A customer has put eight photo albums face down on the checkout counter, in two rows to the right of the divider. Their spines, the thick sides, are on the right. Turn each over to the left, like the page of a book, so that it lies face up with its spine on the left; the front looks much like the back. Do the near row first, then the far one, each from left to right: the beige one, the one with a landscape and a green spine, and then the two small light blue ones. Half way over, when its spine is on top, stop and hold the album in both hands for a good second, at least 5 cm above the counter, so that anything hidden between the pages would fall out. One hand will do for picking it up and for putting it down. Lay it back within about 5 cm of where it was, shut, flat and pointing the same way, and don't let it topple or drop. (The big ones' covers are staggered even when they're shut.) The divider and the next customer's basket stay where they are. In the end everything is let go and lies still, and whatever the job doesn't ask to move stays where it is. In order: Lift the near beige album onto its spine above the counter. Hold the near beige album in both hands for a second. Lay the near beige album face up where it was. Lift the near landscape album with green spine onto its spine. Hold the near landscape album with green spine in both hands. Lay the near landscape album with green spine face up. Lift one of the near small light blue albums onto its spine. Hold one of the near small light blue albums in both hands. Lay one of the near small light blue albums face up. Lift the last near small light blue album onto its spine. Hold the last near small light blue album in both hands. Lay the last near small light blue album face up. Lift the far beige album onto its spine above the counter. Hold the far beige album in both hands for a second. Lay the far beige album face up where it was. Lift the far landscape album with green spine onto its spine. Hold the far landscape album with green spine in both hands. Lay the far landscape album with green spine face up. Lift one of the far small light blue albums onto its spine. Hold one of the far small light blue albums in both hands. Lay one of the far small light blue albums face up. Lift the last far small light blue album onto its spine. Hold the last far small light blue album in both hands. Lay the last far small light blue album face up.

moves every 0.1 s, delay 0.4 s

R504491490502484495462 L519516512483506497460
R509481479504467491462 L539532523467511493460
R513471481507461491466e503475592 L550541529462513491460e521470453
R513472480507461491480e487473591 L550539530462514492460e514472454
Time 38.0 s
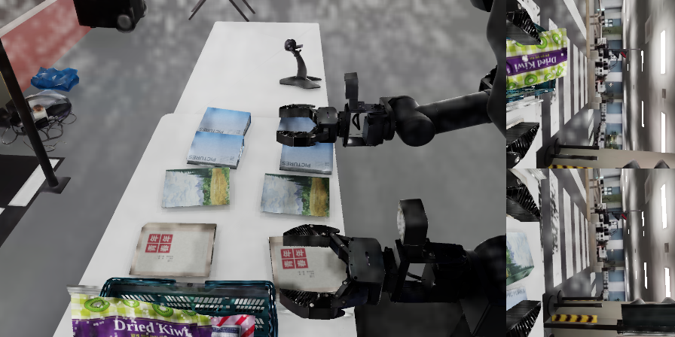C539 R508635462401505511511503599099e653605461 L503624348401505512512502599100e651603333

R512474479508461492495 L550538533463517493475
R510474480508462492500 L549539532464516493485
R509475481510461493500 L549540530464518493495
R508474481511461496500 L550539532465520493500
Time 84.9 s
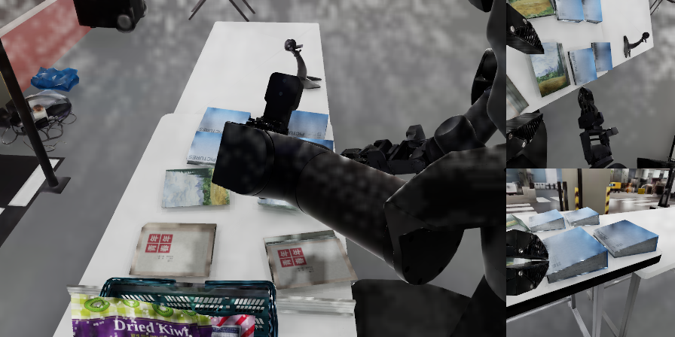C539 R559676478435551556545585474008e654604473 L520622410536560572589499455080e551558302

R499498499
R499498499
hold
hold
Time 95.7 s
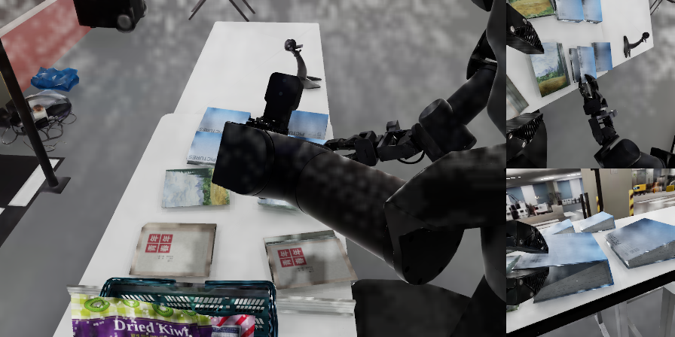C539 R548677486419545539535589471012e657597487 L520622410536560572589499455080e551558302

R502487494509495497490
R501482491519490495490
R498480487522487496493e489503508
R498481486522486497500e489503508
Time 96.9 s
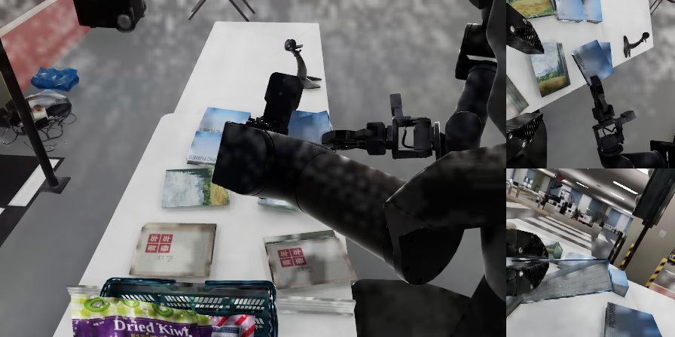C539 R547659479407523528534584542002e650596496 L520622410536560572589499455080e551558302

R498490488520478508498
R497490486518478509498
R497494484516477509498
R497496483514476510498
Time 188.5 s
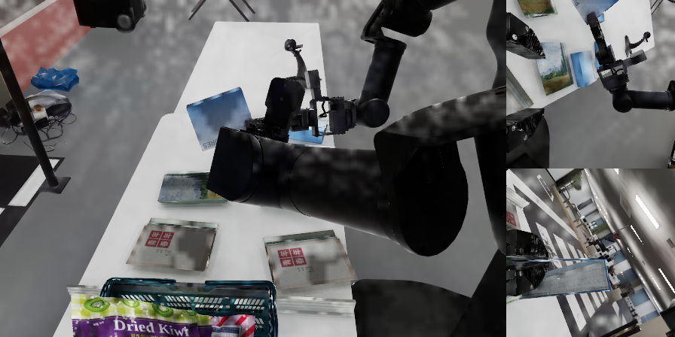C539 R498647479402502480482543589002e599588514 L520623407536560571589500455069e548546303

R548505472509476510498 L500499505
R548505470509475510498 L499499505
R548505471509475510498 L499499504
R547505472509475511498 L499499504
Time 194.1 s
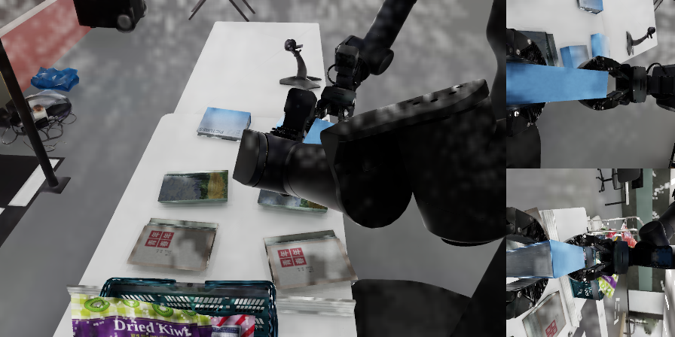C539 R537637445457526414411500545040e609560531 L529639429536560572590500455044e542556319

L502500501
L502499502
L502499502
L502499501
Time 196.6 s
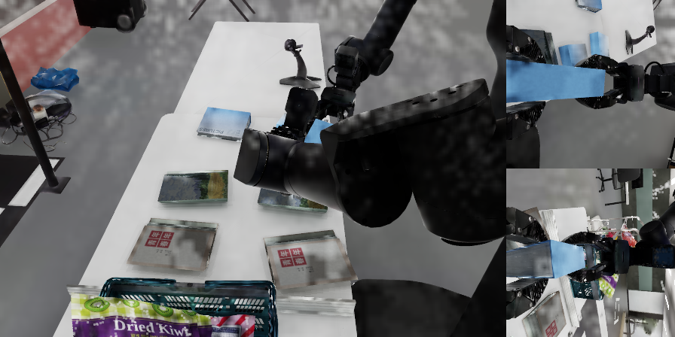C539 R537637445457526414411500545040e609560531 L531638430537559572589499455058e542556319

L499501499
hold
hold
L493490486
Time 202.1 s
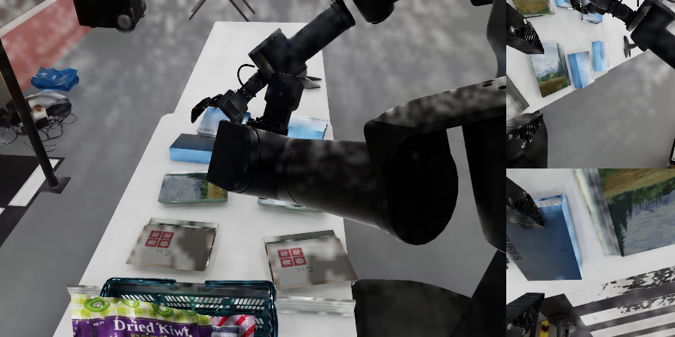C539 R459674508431573500431435530085e571575508 L520622410536560571589500455081e547546305

R499504500
R498503501
R498503500
R500505499
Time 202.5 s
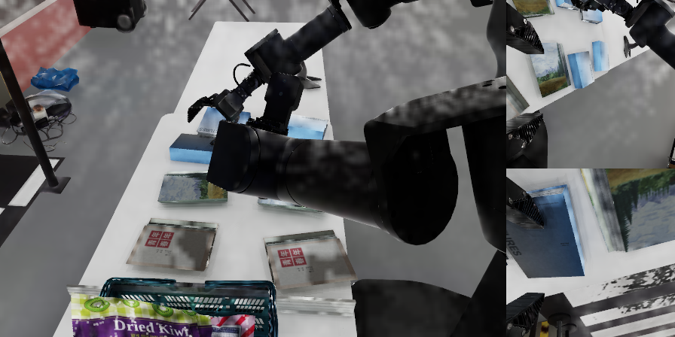C539 R457676510431573500431435531085e569577505 L520622410536560571589500455081e547546305

R501506499
R502506498
R503506498
R504506498
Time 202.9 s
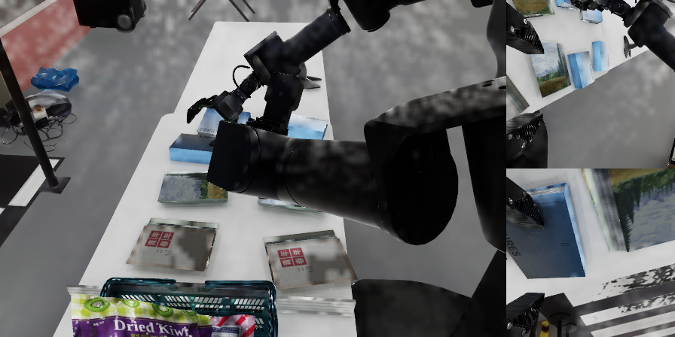C539 R456676510431572500431434531085e568578503 L520622410536560571589500455081e547546305

R504506498
R504506498
R504506498
R505506498
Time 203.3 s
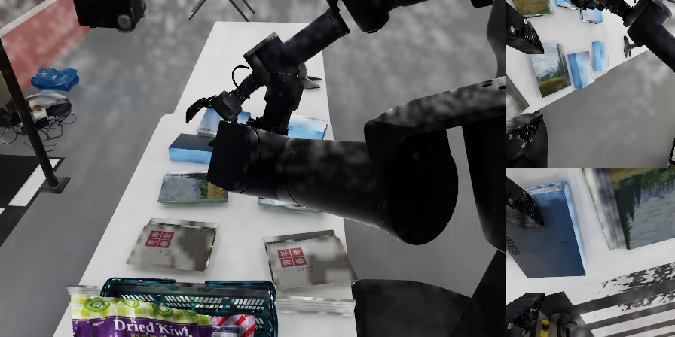C539 R456676511430572500432434531085e568578503 L520622410536560571589500455081e547546305

R505506497
R505506498
R505506498
R505506498
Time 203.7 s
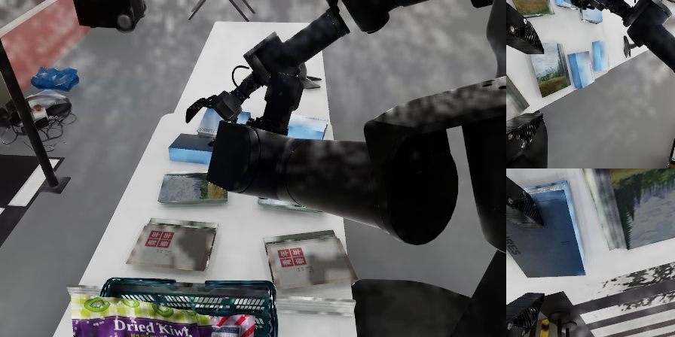C539 R455676511430572500432434531085e568578502 L520622410536560571589500455081e547546305

R505506498
R505506498
R508506497
R511505496
R514506495
R515505494
R516505494
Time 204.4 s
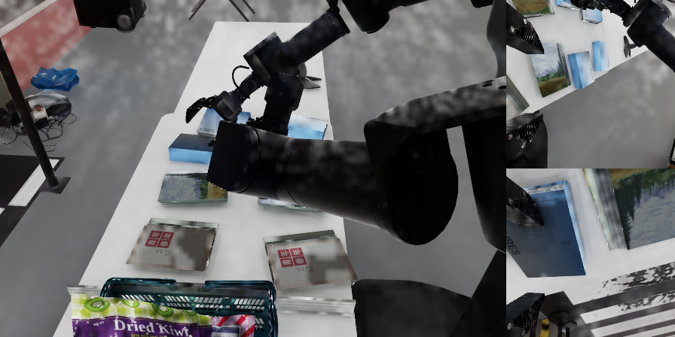C539 R456676511430571501432433531085e568578503 L520622410536560571589500455081e547546305

R516505493
R514505494
R512505494
R509501496
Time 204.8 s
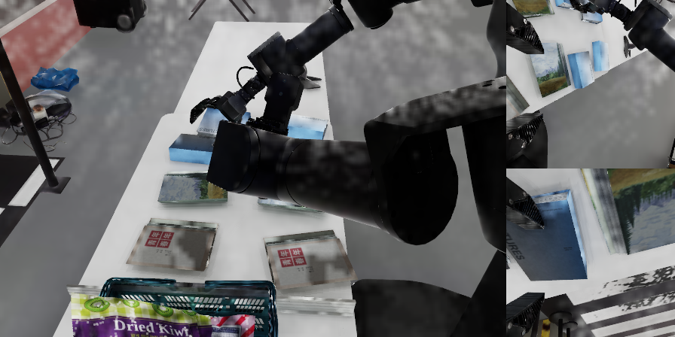C539 R459676510430572501432433531085e571577507 L520622410536560571589500455081e547546305

R506496497
R505485498
R503474498
R500481498
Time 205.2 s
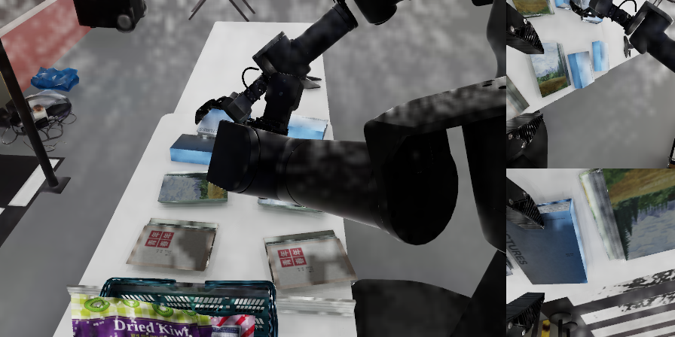C539 R464676509430572500432434531085e574575511 L520622410536560571589500455081e547546305

R499492497
R499498498
R499498500
R499498500
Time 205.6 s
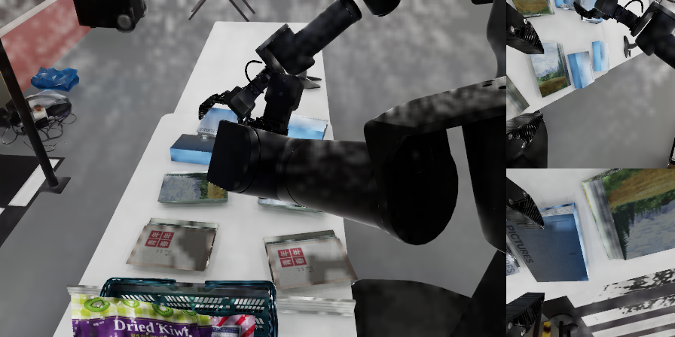C539 R466671509431573501431435531084e576572515 L520622410536560571589500455081e547546305

R499498500
R499498500
R498498500
hold
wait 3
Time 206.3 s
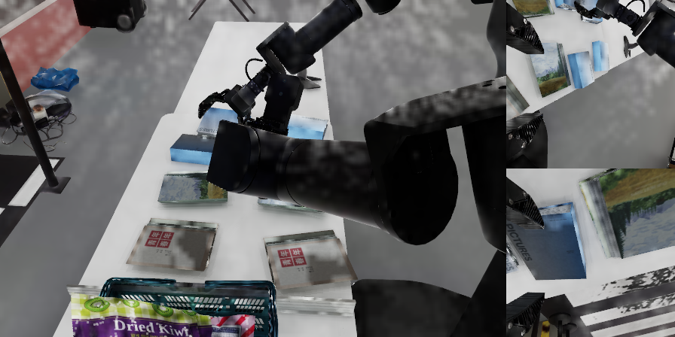C539 R466670508431573500431434531084e577571515 L520622410536560571589500455081e547546305

R509507494498499493460
R518513488496498487460
R520515485496497486464
R520517484496497486482
R513517490498498491494
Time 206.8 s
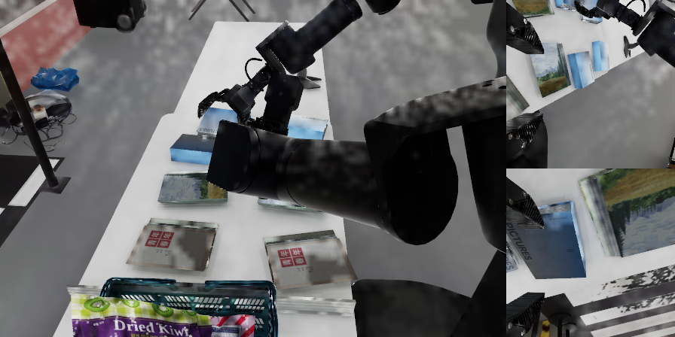C539 R466671508433574499430436531082e577571515 L520622410536560571589500455081e547546305

R505516497500499496500
R503518500
R503520500
R503516501
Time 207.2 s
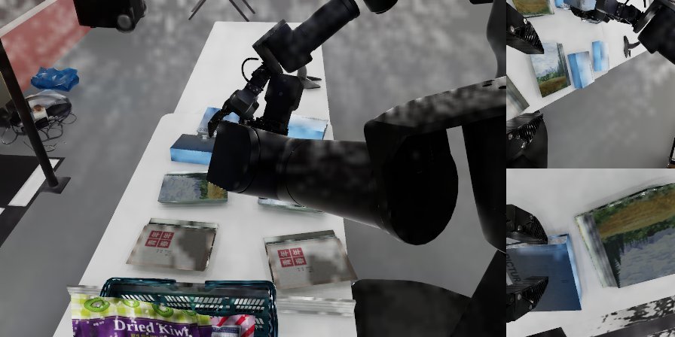C539 R474677502448585493418452532044e575570514 L520622410536560571589500455081e547546305

R503512501
R502509501
R502508500
R503507500
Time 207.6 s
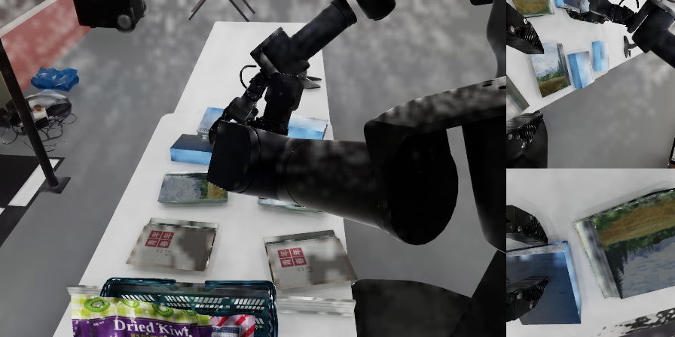C539 R474683501450586492417454531043e573573511 L520622410536560571589500455081e547546305

R505507500
R510507499
R514507498
R517507498
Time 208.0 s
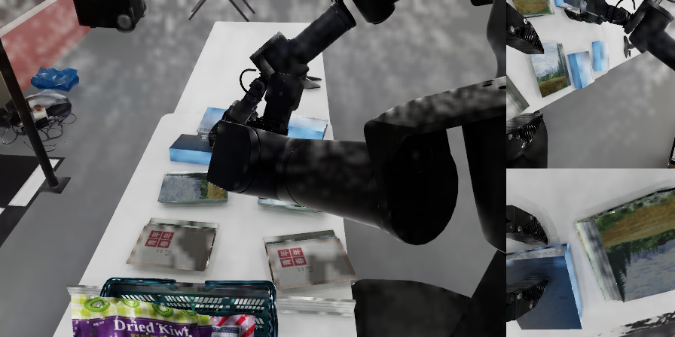C539 R473685502449586493417453531043e572575509 L520622410536560571589500455081e547546305

R516507498
R515507498
R515507498
R516507498
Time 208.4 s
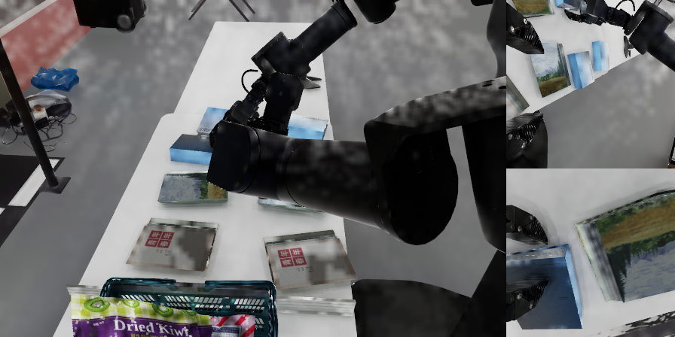C539 R475685501448585493418453532043e573575510 L520622410536560571589500455081e547546305

R516506498
R514506498
R510507498
R508507499
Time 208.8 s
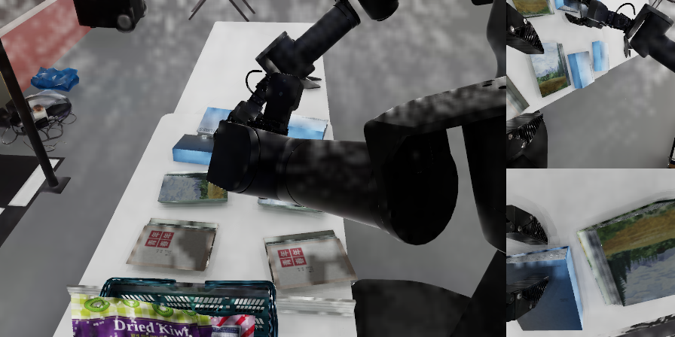C539 R478685501448585493418453532043e575574512 L520622410536560571589500455081e547546305

R507506499
R507506499
R507507499
R507506499
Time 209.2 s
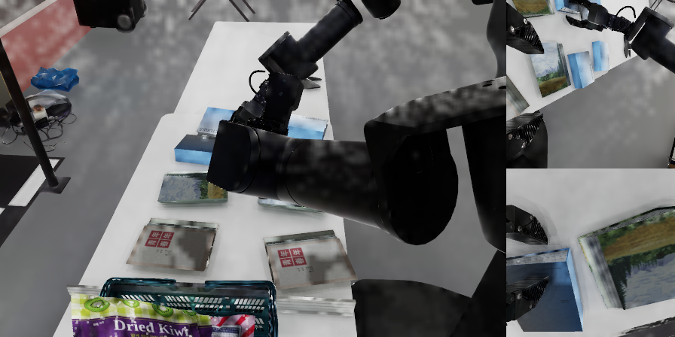C539 R480685501448585493418453531044e577573514 L520622410536560571589500455081e547546305

R507506499
R507506499
R507506499
R507506499
R506506499
R506506499
R507506499
R510506499
R513507499
R516507499
R517507499
R513502499
R509498499
R506489500
R503481500
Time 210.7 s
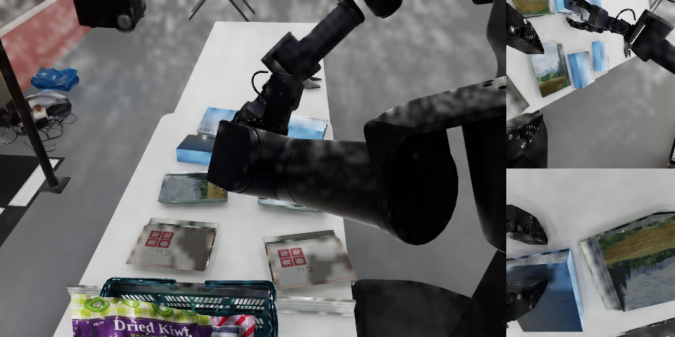C539 R482685500448585493418453531044e578572515 L520622410536560571589500455081e547546305

R496482500
R494490498
R495495499
R495495500
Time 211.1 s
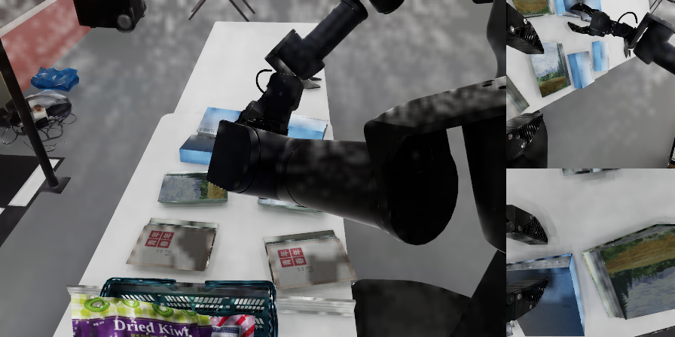C539 R486683501451587493416455531043e580571517 L520622410536560571589500455081e547546305

R495496500
R495496500
R496496500
R497497500
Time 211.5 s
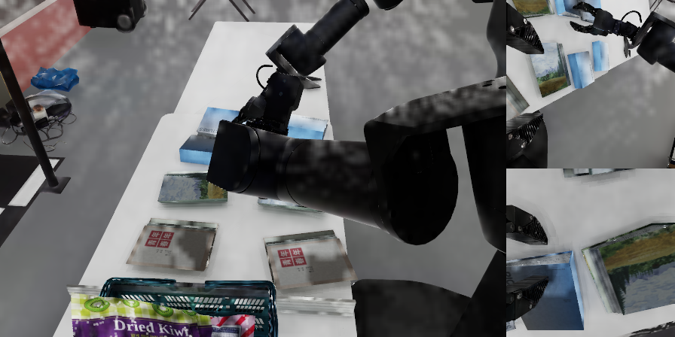C539 R486681500451587493416455531043e580569519 L520622410536560571589500455081e547546305

R499499500
R500500501
R500500500
hold
R501480503492517502500
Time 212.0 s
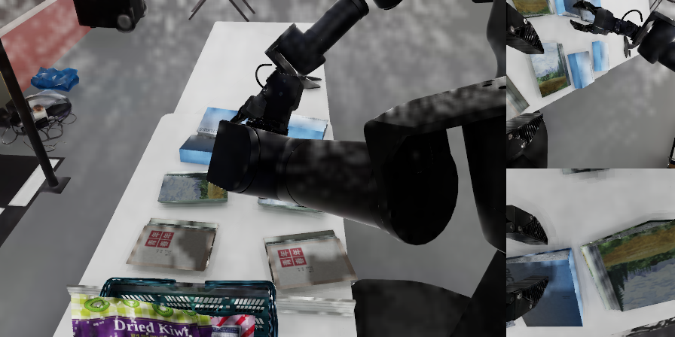C539 R485680500450586493417454531043e581568519 L520622410536560571589500455081e547546305

R502460506485534505500
R501462507481539507494
R502476503479539508494
R506490508478540509500
R505495509478539510500
R507500510478539510500
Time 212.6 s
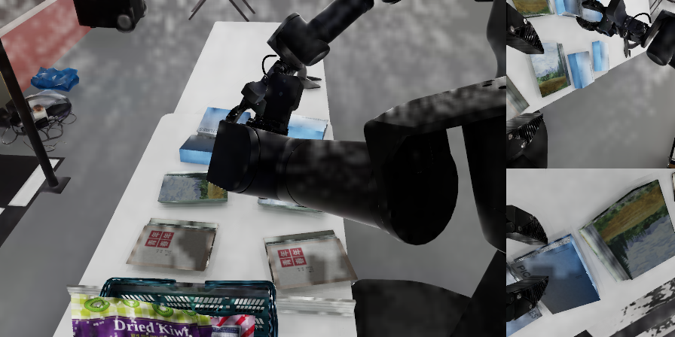C539 R485671503444583498434457562043e585566522 L520622410536560571589500455081e547546305

R507500510478539510500e511507501
R508502509478539511500e510510499
R508503509478538512500
R509505505477537514500
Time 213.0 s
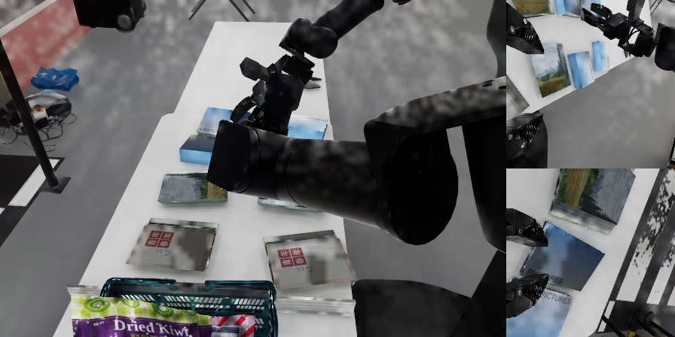C539 R486665506433573511496482598038e593568525 L520622410536560571589500455081e547546305

R508504507477537516500
R508506506477536517500
R508506507478536519500
R508507509479537520500
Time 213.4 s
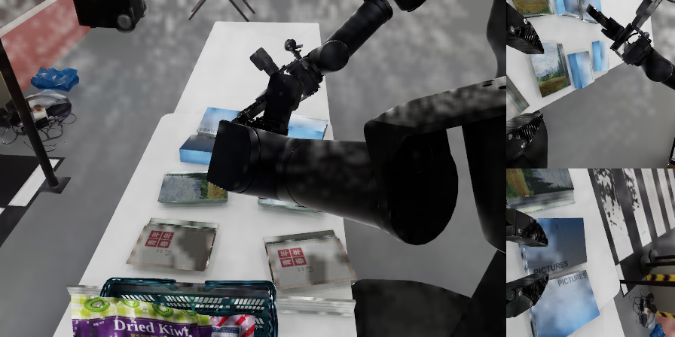C539 R487663511430565528550518585038e597575522 L520622410536560571589500455081e547546305

R508508509479537520500e494537462
R506508509479536521500e491535457
R504505509480536522500
R506518510480536524500
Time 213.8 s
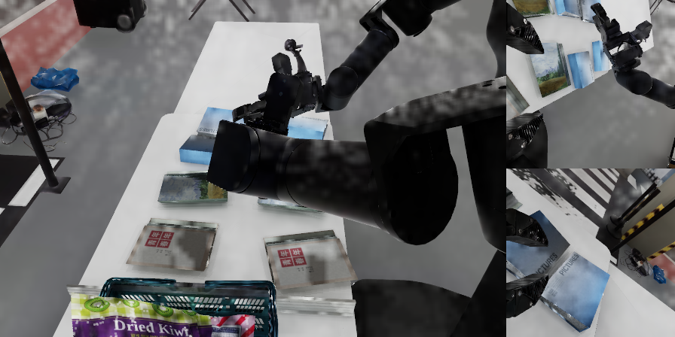C539 R489664514430558543572553545038e599588514 L520622410536560571589500455081e547546305

R507532512481536526500
R511527511488523514500
R509513508496509502500
R503501506
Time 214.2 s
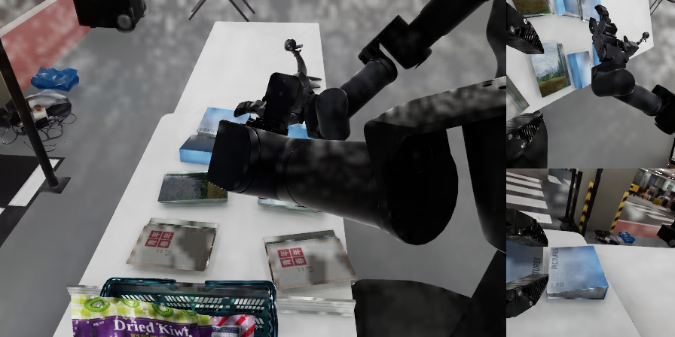C539 R490667518439550562553583484038e596603494 L520622410536560571589500455081e547546305

hold
hold
hold
R500510499500497500486
